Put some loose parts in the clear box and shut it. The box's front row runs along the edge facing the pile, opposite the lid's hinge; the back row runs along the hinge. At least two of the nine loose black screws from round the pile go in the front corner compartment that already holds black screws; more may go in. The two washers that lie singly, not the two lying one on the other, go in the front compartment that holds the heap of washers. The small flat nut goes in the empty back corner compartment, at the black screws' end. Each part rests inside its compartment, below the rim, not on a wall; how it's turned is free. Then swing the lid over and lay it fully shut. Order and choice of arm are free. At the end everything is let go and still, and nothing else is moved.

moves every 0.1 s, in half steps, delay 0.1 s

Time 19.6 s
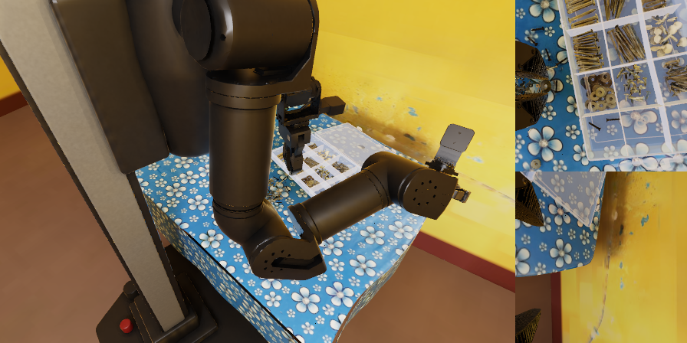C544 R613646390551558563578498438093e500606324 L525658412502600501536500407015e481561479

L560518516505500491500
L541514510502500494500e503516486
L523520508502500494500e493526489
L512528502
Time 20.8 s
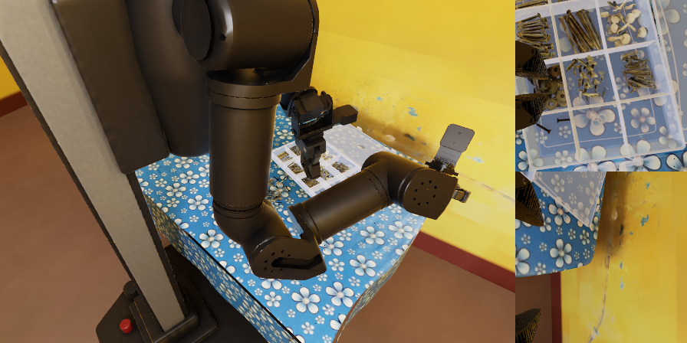C544 R613646390551558563578498438093e500606324 L539669416512599505536501407015e481568473

L501506498498500499506
L499504497e492512499
Le492512499
hold
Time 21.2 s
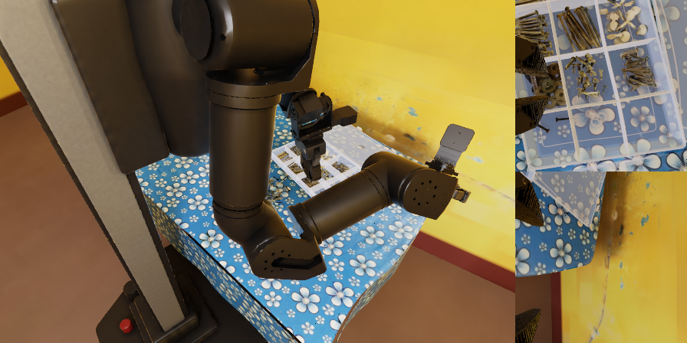C544 R613646390551558563578498438093e500606324 L539669415513599505536500407022e481569473

hold
L499502504
L499500504
hold
hold
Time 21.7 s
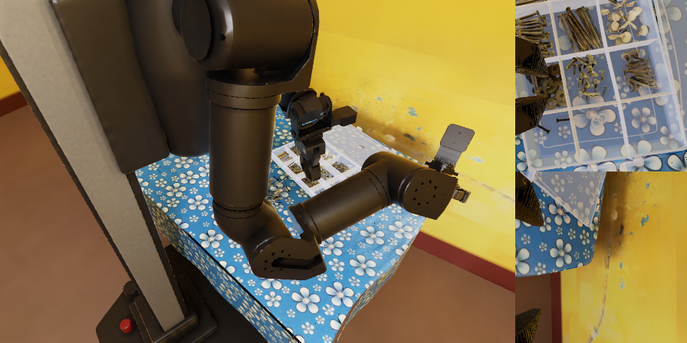C544 R613646390551558563578498438093e500606324 L539670415513599505536500407021e480570473

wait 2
L500476500
L500452500
L480458514500504500500
L454478529499510502500
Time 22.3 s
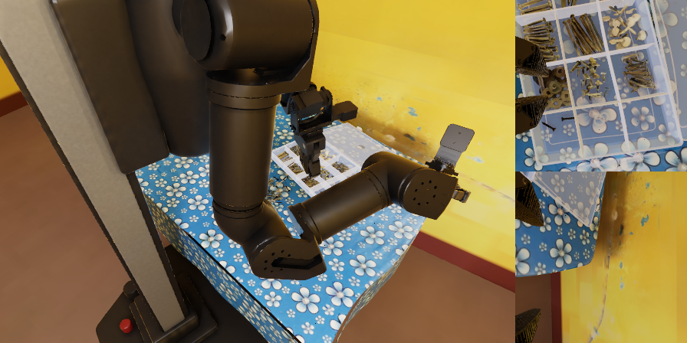C544 R613646390551558563578498438093e500606324 L538664416512599505535500406021e479568475

L446494534501510504500
L447498533501510504500
L442500535499510504500
L438504538499510504500e453496539
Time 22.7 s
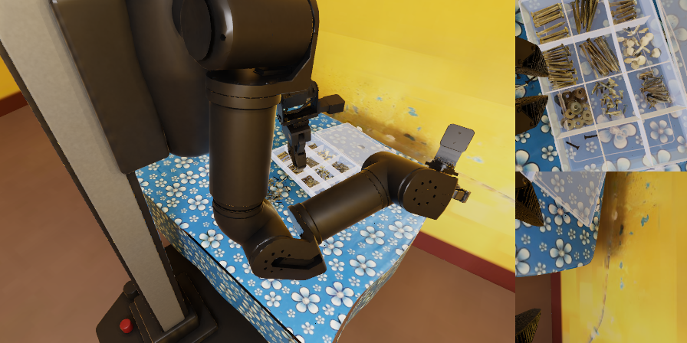C544 R613646390551558563578498438093e500606324 L527663422510599504528501404021e473566483

L438504538499510504495e454496537
L436504533498510506495
L438504534498510506495
L439506536501510504500
